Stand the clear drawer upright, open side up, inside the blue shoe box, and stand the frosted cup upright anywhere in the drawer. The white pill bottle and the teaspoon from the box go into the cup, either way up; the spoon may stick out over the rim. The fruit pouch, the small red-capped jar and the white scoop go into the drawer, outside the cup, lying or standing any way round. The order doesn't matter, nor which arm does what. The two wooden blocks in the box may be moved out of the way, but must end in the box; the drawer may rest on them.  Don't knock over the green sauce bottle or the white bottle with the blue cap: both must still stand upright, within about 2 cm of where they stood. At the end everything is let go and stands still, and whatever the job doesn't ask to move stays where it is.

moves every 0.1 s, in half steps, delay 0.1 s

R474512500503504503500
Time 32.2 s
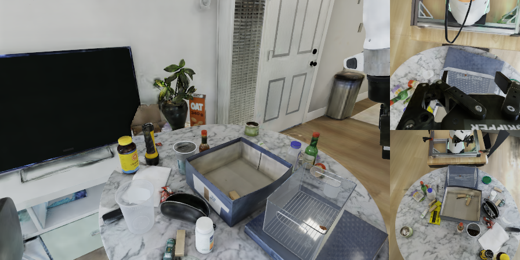C526 R599560342529595494438514423088e673463279

R448524501506508507500
R423536500507512509492
R409544496507514509492
R403546494507516509494
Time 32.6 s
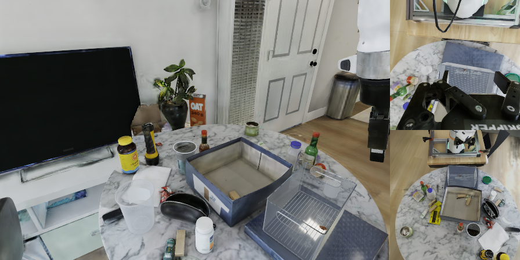C526 R593563343525597496435514425083e670462280

R422534495504514506500
R418530496504514506495
R411528497505514509495
R400532497505516510495
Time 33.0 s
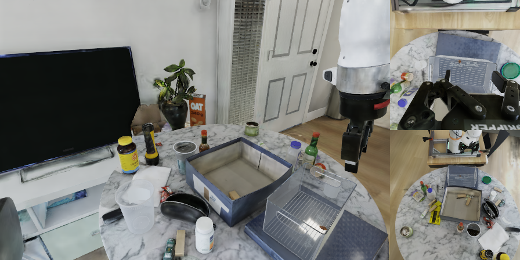C526 R582569343522598499431515429077e663459285

R418526496503514508500
R416530495503514508495
R411532497503514510495
R400536497505516510495
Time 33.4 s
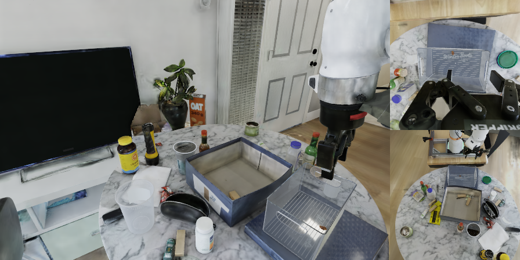C526 R571573343517599502426514434072e655456290

R419528498503514508500
R418530500503514508500
R414532505505516509500
R404536509507516509500
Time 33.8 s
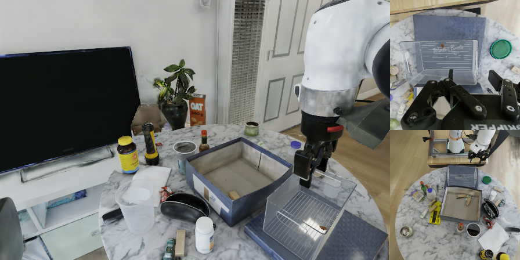C526 R560578342512599504422512438070e647454296

R423530510506512507500
R420532512506512507500
R415534514508514507500
R404536514510516508500
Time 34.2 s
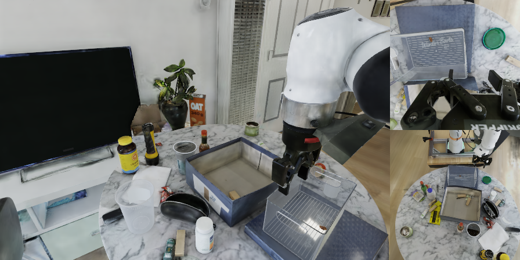C526 R549583342508600506418510443070e639454302

R420530512506512507500
R416534510506512507500
R411536512506514507500
R402538513507516509500
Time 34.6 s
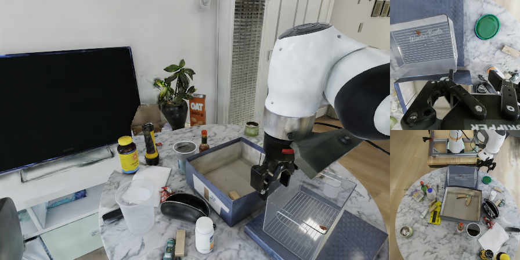C526 R538588342505599510415509448070e630455309

R419532509505512509500
R415536507505514509500
R411536508507514509500
R400538508508516512500
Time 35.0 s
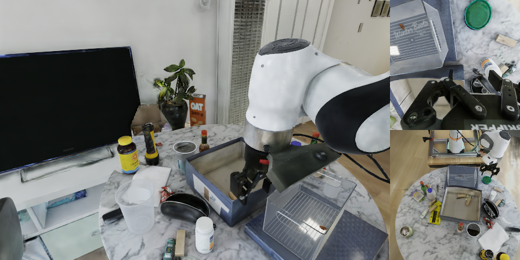C526 R528592343501599514412508454070e622458317

R417532504505512509500
R415536503505512509500
R416534506505512509500
R418532506507512509500
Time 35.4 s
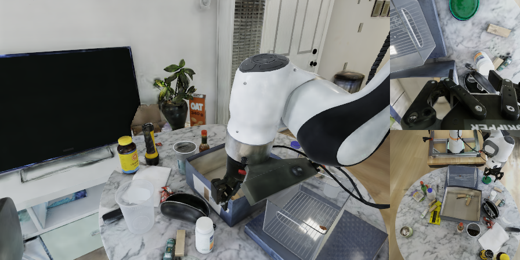C526 R517597343498599517409505459070e614462323

R424530507505510509500
R435526507506508507500
R445520508504508506500
R451516509504506506500
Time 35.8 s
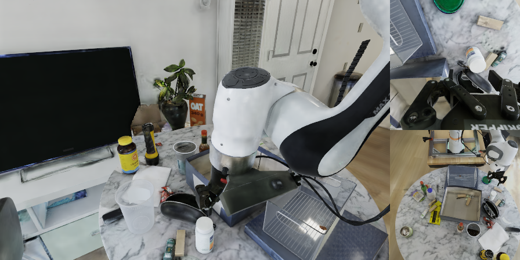C526 R509601343496598519407503463070e607467327

R458512507505506504500
R462510509505504504500
R465508508505504504500
R467508508505504504500
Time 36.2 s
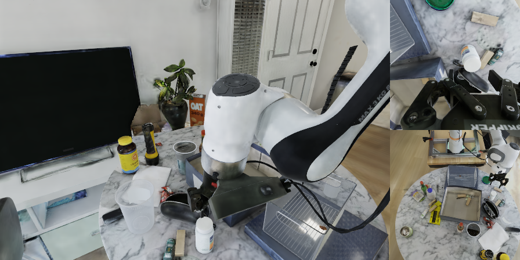C526 R504603343494598520406502465070e603469329

R468508509505504504500
R473506509505504504500
R478504506504504501500
R483502506
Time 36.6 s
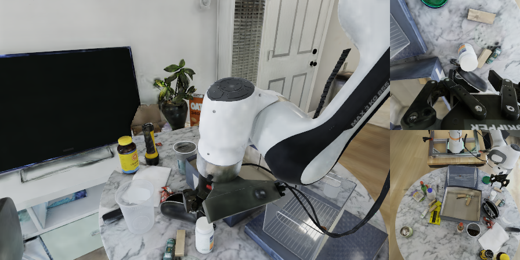C526 R502604343494598521406501467070e601471329

R486500507
R488498508
R490498509
R491498507
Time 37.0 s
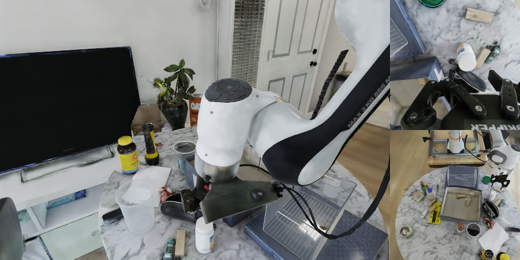C526 R501605343493598521405501467070e601471329

R496500505
hold
hold
hold
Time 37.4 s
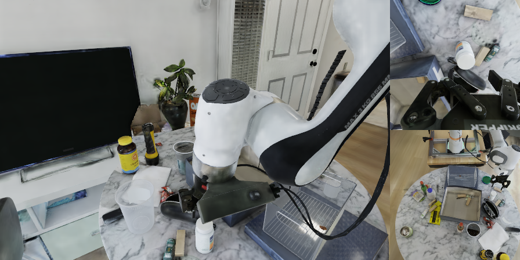C526 R500605344493597522405501468070e600472329

hold
hold
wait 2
R499524504
R497550507
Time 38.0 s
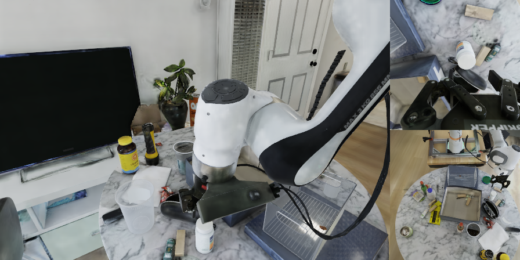C526 R500605344494597523405501468070e600472329

R495550507
R490558505
R485556505
R483552504498498506500
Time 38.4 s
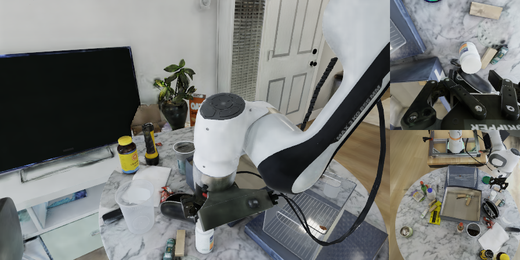C526 R501611346496597524405504468070e597475331

R484546502497498507500
R485532500497498507500
R486526499498500506500
R486520499498500506500
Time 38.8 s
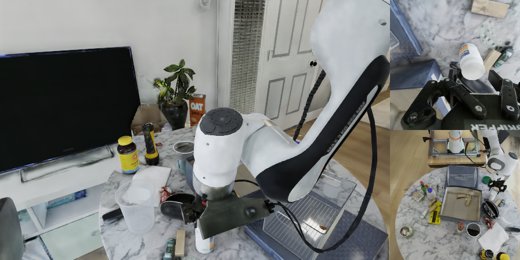C526 R500618347495597524405503468070e593478332

R486520499498500506500
R486522499496498505500
R487522499496498505500
R487524499496498505500
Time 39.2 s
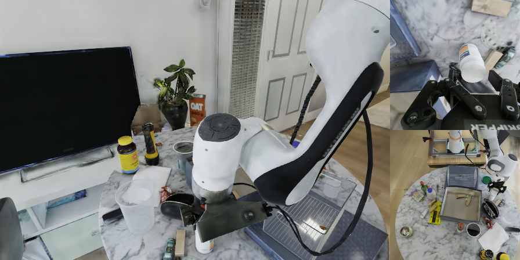C526 R500620347496597524405504468070e592480333

R487518499496498505500
R488514497496498505500
R489508496497498507500
R489504496497498507500
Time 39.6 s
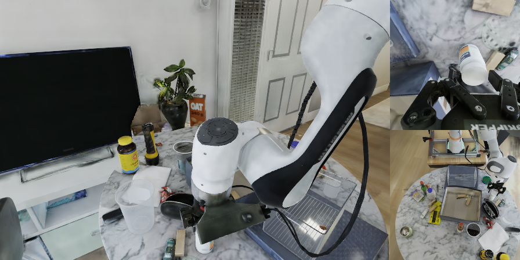C526 R500623348496597524405504468070e591482333

R491502494498498506500
R492502493496500505500
R496502494
R497502497
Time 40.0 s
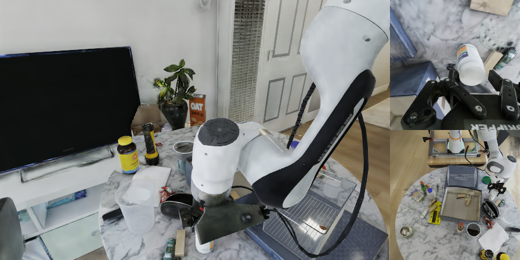C526 R498623348494597524405502468070e590482333

hold
hold
hold
R503500499
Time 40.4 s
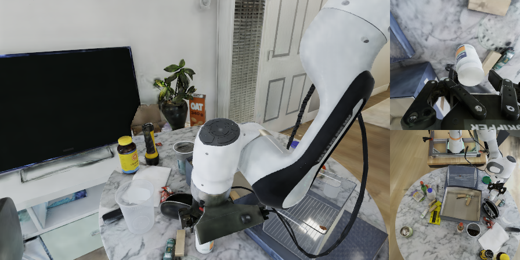C526 R498623347493597523405501468070e590482334

R503500499
R503500499
R503500499
R503500499
R503500499
R503500499500500500460
R503500499500500500460
R503498499500500500460
R503498499500500500460
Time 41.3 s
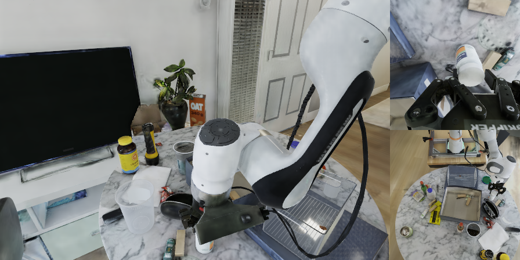C526 R498623347493597523405501468052e590482334

R503498499500500500460
R503498499500500500460
R503498499500500500460
hold
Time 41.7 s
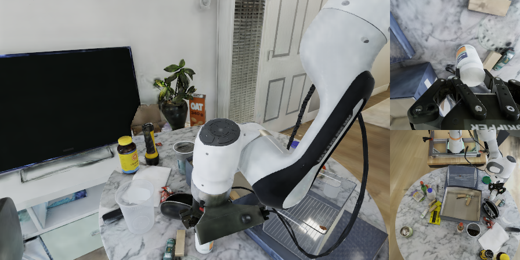C526 R498623347493597523405501468047e590482334

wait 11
R499474502
R499448502
R499406502
R501374503
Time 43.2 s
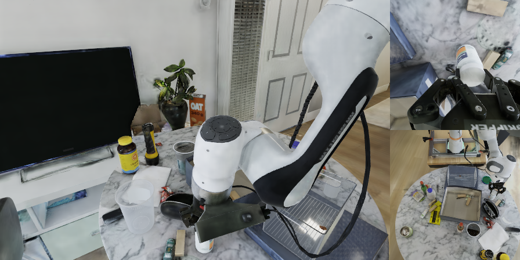C526 R498621347492597522405500469047e592480333

R502352505501490496490
R503344510504482495490
R484352518504474495490
R464366527502470494490
